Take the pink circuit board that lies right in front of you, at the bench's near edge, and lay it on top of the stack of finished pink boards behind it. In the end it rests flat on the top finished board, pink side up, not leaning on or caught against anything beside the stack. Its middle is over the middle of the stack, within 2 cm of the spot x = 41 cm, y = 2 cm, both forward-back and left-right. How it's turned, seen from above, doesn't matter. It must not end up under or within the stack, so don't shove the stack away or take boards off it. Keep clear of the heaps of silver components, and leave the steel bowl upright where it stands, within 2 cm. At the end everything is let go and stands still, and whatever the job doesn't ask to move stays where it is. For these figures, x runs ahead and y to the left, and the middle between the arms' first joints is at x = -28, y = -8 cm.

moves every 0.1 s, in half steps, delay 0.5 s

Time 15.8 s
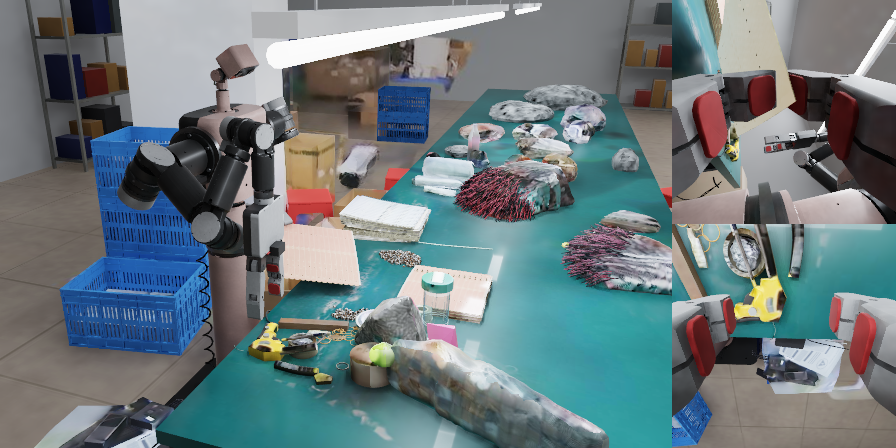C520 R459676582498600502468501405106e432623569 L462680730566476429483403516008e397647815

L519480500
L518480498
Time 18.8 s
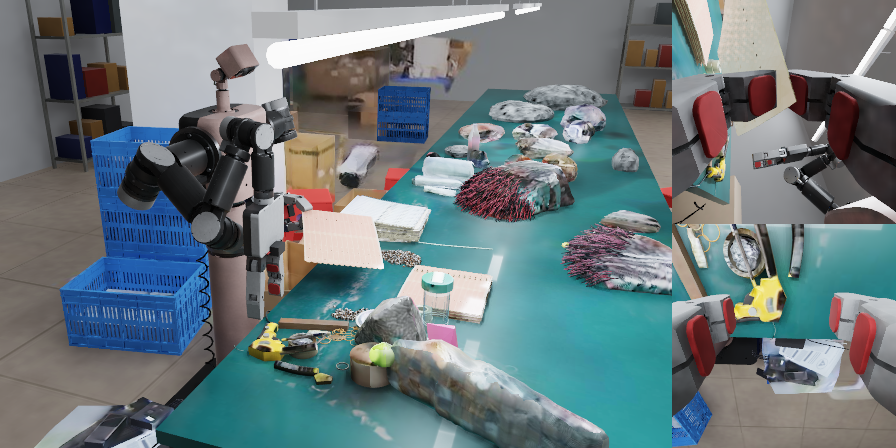C520 R459676582498600502468501405106e432623569 L479668729566475429482403518008e393641820

hold
L505500496e503504503
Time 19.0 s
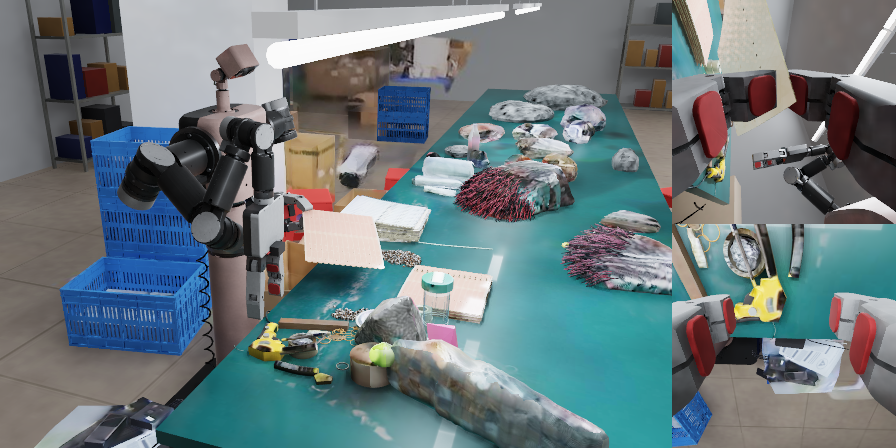C520 R459676582498600502468501405106e432623569 L479667729566475429482403518008e393641820

L517506490498502501500e512516504
L536510481498504501500e524530506
L554514472498506501500e535542509
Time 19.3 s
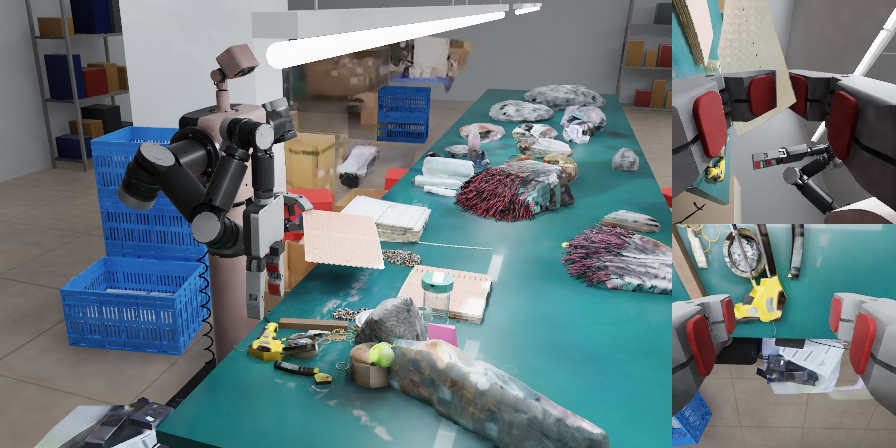C520 R459676582498600502468501405106e432623569 L479667729566475429482403518008e393641820

L569514463496508501500e548554509
L583512453498508501500e560560508
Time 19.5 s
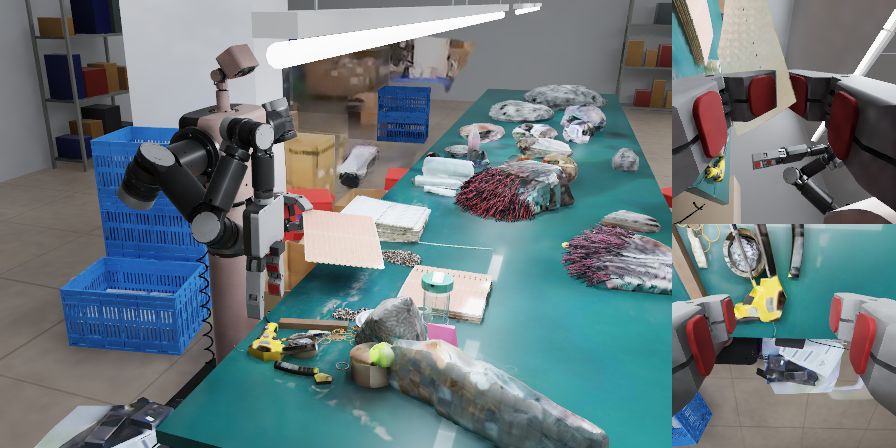C520 R459676582498600502468501405106e432623569 L479668729566475429482403518008e394641820

L592508448498508501500e571562509
L601500445498508501500e586564508
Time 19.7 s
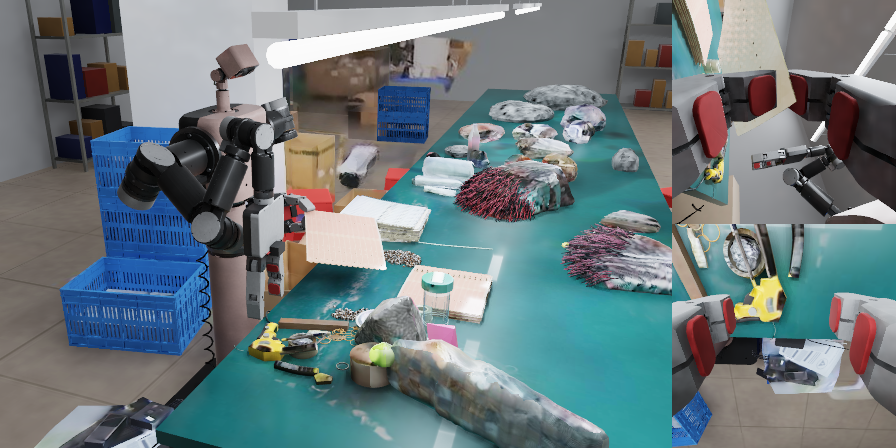C520 R459676582498600502468501405106e432623569 L482668727565474429483403519008e395643820

L608494440500508500500e596560506
L613486441502508499500e603552504
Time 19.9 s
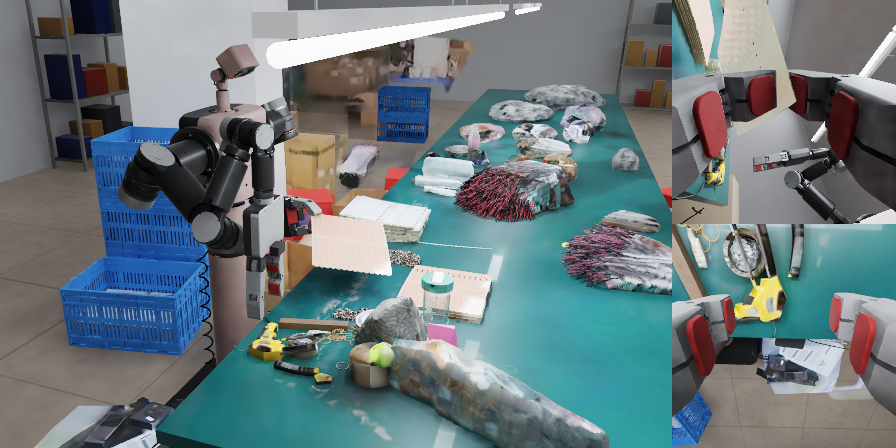C520 R459676582498600502468501405106e432623569 L491671723563474427485403521008e401650822

L613476443504508501500e610544503
L612468445504506501500e613532502
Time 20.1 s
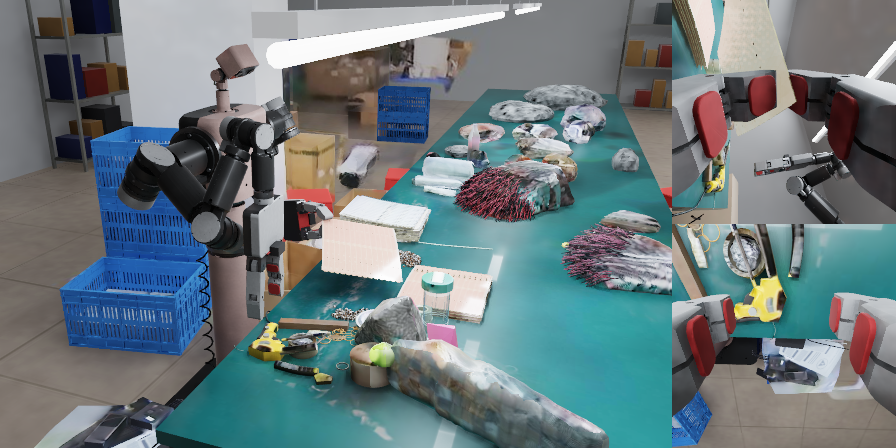C520 R459676582498600502468501405106e432623569 L498672719562475425486403521008e406655823

L610460450506502498500e614522500
L606458458508500497500e612512498
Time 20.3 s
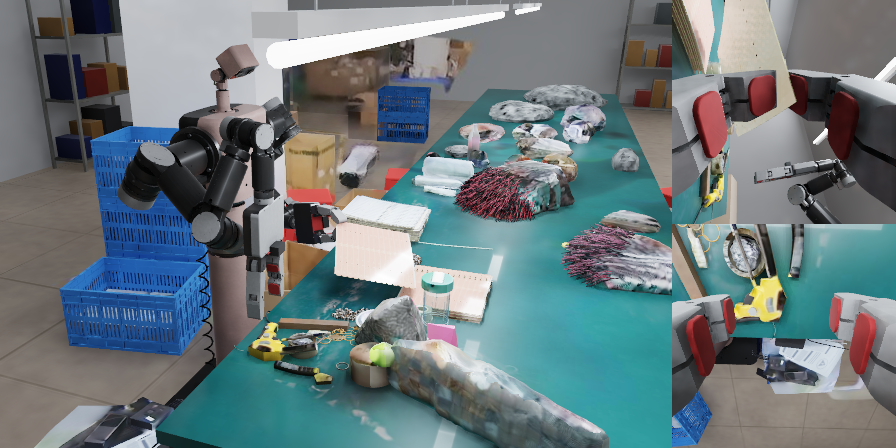C520 R459676582498600502468501405106e432623569 L510673712560475424487403521008e416661823

L599454467506500500500e606502498
L591452476506498500500e597494499
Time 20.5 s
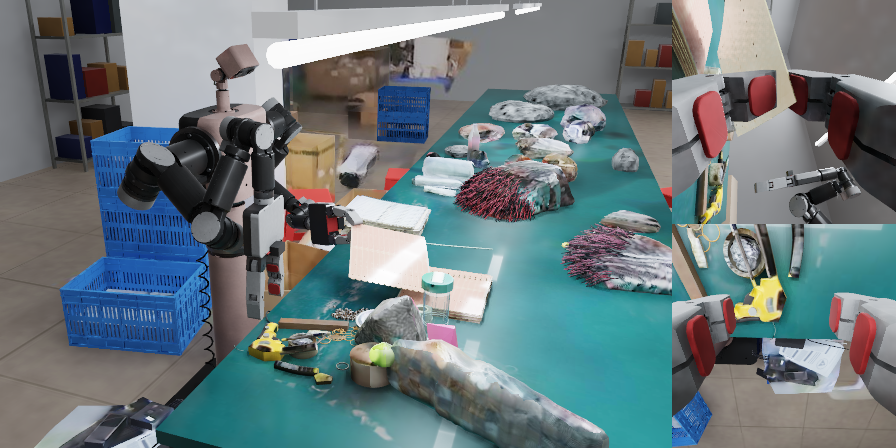C520 R459676582498600502468501405106e432623569 L526671705557478421490403520008e430668824

L581454482508496497500e587488499
L570456488506496498500e573484497
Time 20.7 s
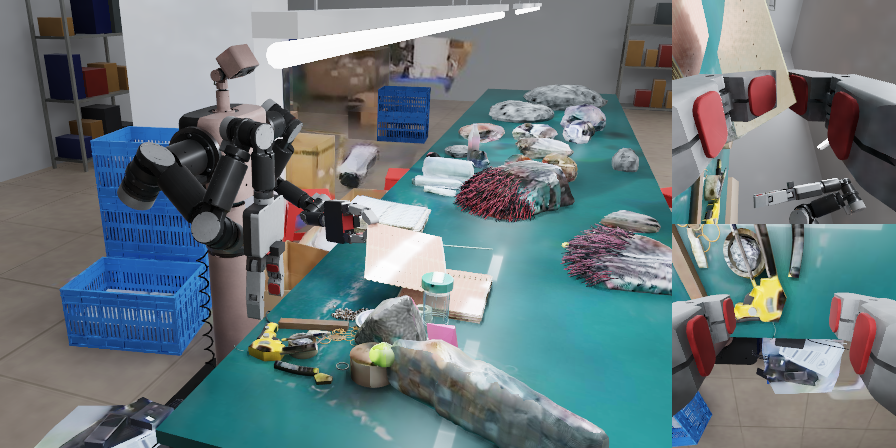C520 R459676582498600502468501405106e432623569 L535669700557479421490402519008e440670824

L555462493504496499500e557484499
L539472497e540488499
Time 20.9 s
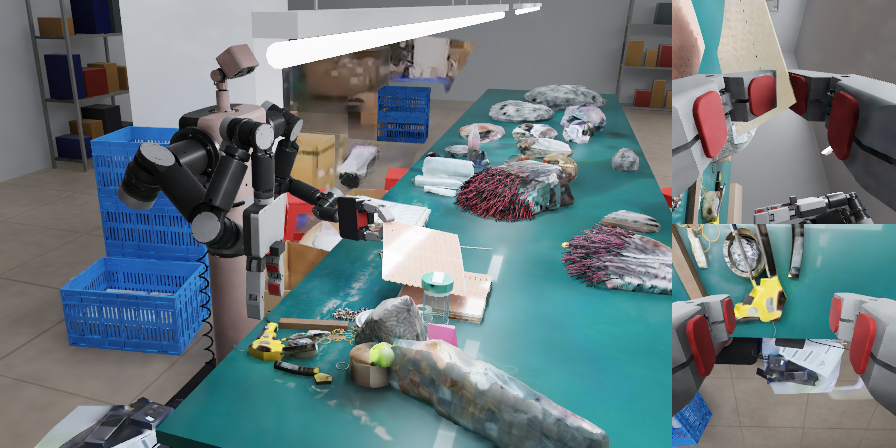C520 R459676582498600502468501405106e432623569 L547665696557482420490402516008e451671824

L523484498e522492501
L508494499e506498500
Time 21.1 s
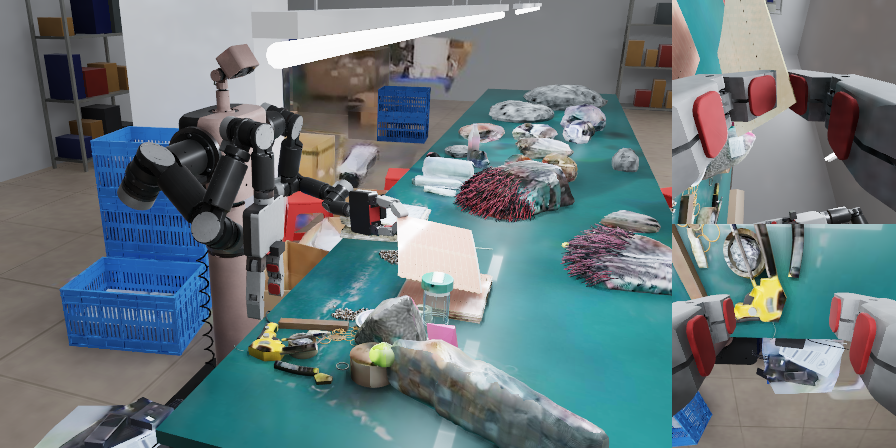C520 R459676582498600502468501405106e432623569 L559659694559484421490401512008e464669824

hold
hold
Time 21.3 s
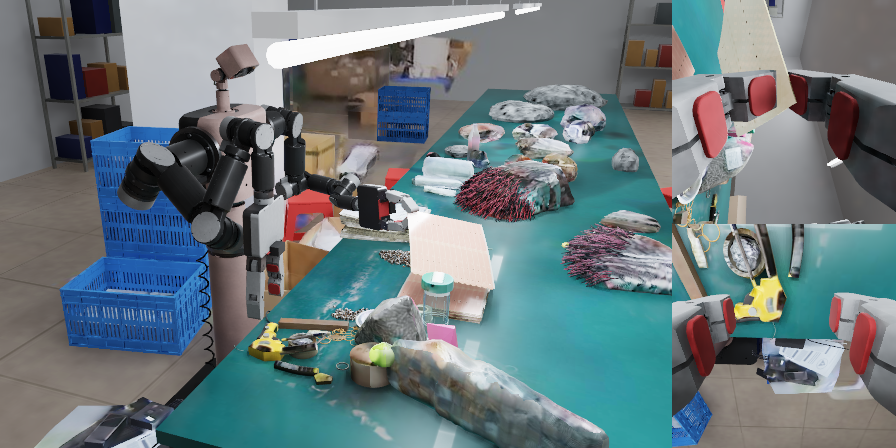C520 R459676582498600502468501405106e432623569 L564656693560485421490401511008e469668824

hold
hold
